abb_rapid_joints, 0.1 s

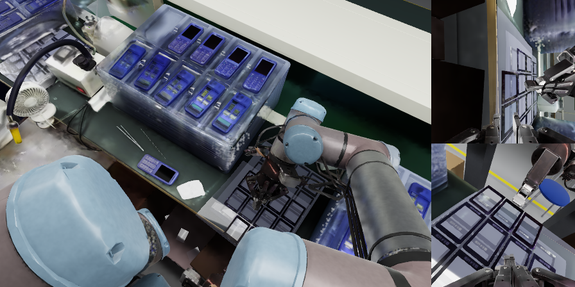R joints 106 -57 93 -88 -80 -22, 405 41 24, -62 0 -79, -45 82 35, 0. L joints -21 -79 161 -138 -34 -38, 280 2 20, 89 -2 -46, 46 -2 89, 20. Camera 149 2 834, 38 27 -88, 56 -83 0
T_ROB_R: MoveAbsJ [106.0,-56.7,92.5,-88.3,-80.2,-21.6], vmax, fine, tool0;
T_ROB_R: g_MoveTo 0.4;
T_ROB_L: MoveAbsJ [-21.3,-79.5,160.9,-137.7,-33.8,-37.6], vmax, fine, tool0;
T_ROB_L: g_MoveTo 20.3;

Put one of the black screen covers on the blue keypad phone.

T_ROB_R: g_MoveTo 0.2;
T_ROB_L: MoveAbsJ [-20.2,-81.5,160.6,-136.3,-33.0,-36.3], vmax, fine, tool0;
T_ROB_L: g_MoveTo 20.4;
